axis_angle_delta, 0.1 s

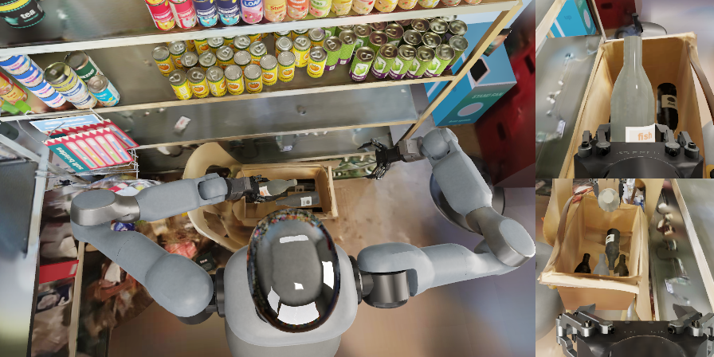R 411 -331 -251, 13 64 -75, 99 0 17, 103. L 367 5 -323, 16 -64 -75, -99 -7 -15, 57. Camera -9 31 951, 31 -1 -95, -9 -100 -2

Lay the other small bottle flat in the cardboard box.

right position: 0.0 0.0 0.0; rotation: 0.15 -0.80 0.59 0.1; gripper: 10.3
left position: 0.0 0.4 -1.4; rotation: 0.89 0.42 -0.16 3.2; gripper: 1.6
